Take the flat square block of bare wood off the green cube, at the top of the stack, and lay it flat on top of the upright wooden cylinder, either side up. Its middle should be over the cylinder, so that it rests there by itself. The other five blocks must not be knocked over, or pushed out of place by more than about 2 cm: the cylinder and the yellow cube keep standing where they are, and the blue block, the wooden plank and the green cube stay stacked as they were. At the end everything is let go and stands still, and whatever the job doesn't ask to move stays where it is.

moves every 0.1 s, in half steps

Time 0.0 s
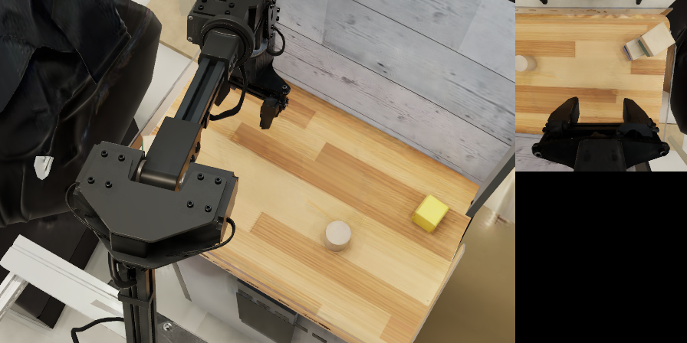C568 R498689345496598481413506549052

R481494494504488500500
R467486486508478501500
R456482483512468501500
R448484482512466501500
R446486479512466501500
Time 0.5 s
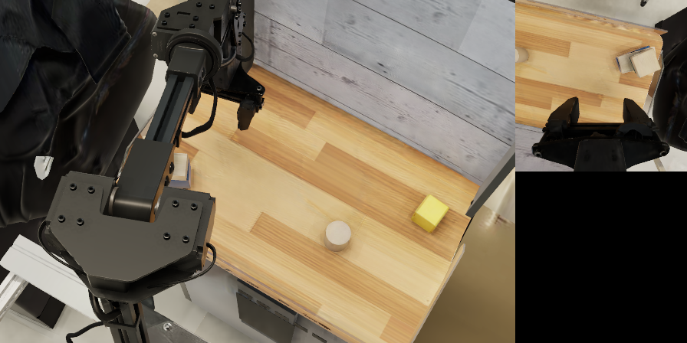C568 R489687343499599488405503530052

R446488479512466501500
R446488479512466501500
R446492479512468501500
R467494486508480501500
R471500488506482501500
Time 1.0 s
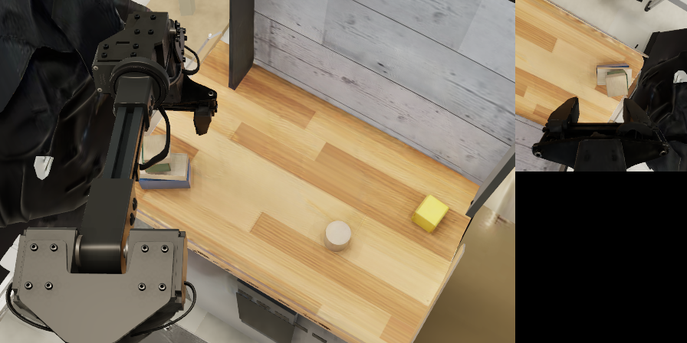C568 R478686339501600497400501505052

R471504488506482503500
R473504487504484502500
R483506492504488502500
R487512492504490502500
R495516493
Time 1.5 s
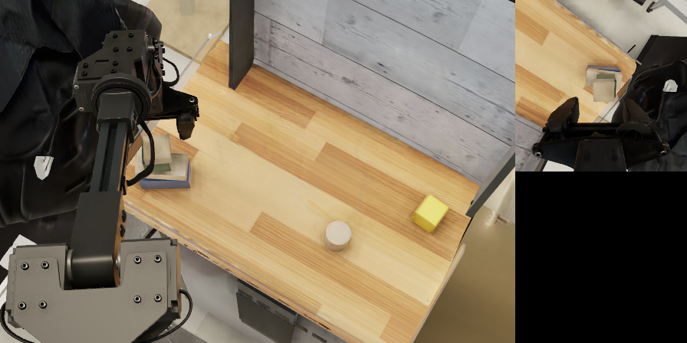C568 R473688338501600501400501493052

R499516494
R500516496
R500516496
R500516496
R500514496
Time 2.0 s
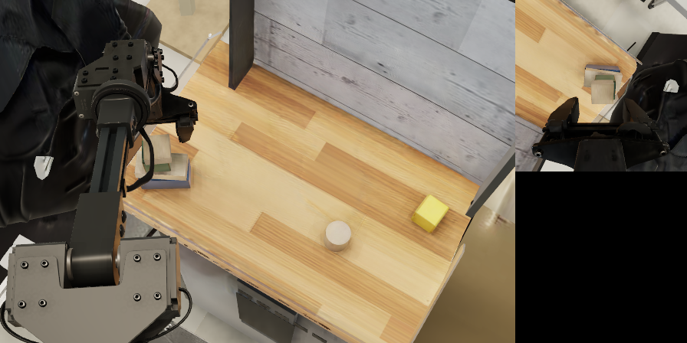C568 R473690338501600503400501492052

R500510496
R500506496
R500504496
R500504496
R500504496
R502504496
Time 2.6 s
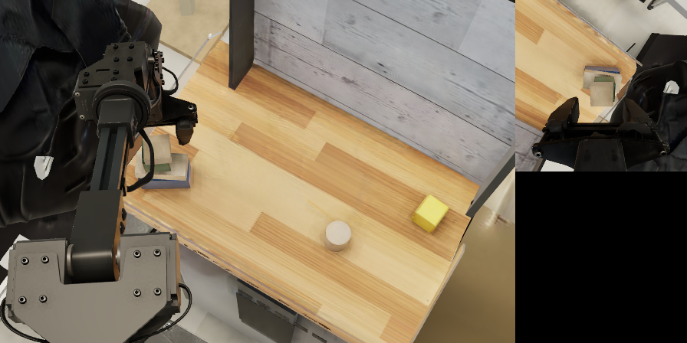C568 R473691338500600503400501492052

R502502498
hold
hold
R502510496
R503522494
R503526494
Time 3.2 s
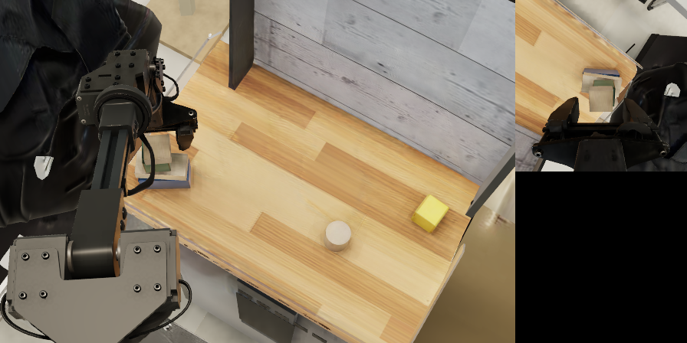C568 R473694337500600503400500492052

R505522495
R502516496
R502510498
R500506500500498500460
R500504500500498500460
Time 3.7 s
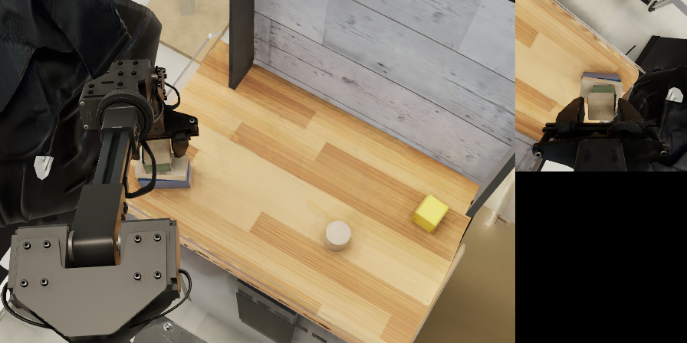C568 R473697337500600502400500490034

R500500500500500500461
R500500500500500500471
R500500500500500500471
R500500500500500500471
R500484500
R500468500
R504466498
